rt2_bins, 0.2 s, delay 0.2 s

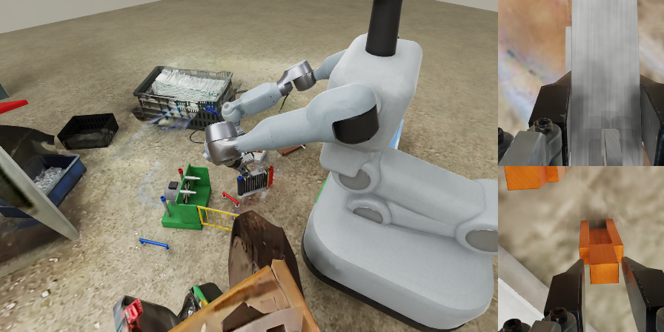R 545 -124 81, 0 -1 -100, 56 83 0, 22. L 382 -21 107, -35 -44 -83, -78 63 0, 29. Camera -36 773 1090, 34 -62 -71, -88 -48 0

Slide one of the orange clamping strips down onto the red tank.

0 129 129 132 128 127 128 255 128 128 128 128 128 128 255
